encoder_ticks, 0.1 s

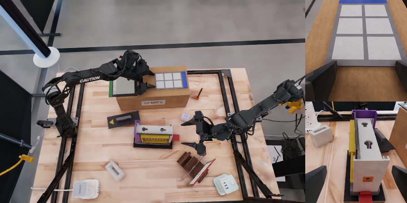R joints 27 58 34 -4 29 14, -75 -133 197, 7 91 -42, 100 -7 1, 79. L joints 34 105 76 -11 26 20, 222 -1 175, 2 -82 -57, -100 -3 1, 69. Camera -291 9 1034, 41 -1 -91, -3 -100 -1
2357,2713,2430,2006,2375,2212,79,2431,3247,2917,1925,2347,2273,69

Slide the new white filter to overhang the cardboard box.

2357,2713,2430,2006,2375,2212,80,2419,3276,2953,1917,2339,2264,70
